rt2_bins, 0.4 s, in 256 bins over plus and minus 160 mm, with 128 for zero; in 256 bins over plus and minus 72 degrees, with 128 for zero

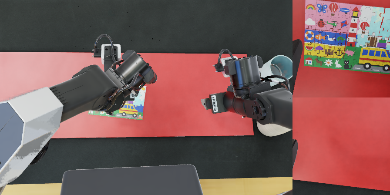R 293 -275 83, 25 3 -97, 15 -99 1, 93. L 328 12 99, 33 -1 -94, -2 -100 0, 94. Camera 150 -3 852, 19 -9 -98, -4 -100 8

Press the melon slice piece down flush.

0 128 128 128 128 128 128 0 128 125 133 128 125 120 1
